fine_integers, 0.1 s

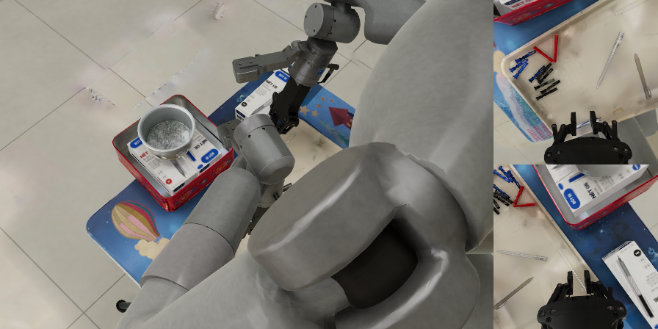R 351 -130 74, 9 43 -90, 85 -50 -15, 19. L 212 60 107, -1 -1 -100, -34 -94 1, 23. Camera -33 368 1003, 34 -37 -86, -73 -68 0
35143,-12984,7366,-24211,-13308,-4258,1861,21248,6003,10684,30865,-5450,-88,2335

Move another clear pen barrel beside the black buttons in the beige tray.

35769,-13339,7971,-24565,-11069,-4707,1935,21072,3746,9609,31110,-4524,46,2233
